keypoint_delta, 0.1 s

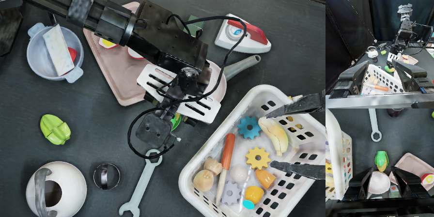R 20 680 95, -12 97 -22, -86 1 51, 51. L 169 505 28, -100 10 -1, 0 8 100, 62. Camera 756, 0 99 15, 100 0 0

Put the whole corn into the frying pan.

R499508500510500494491500505 L500500500500500500500500500
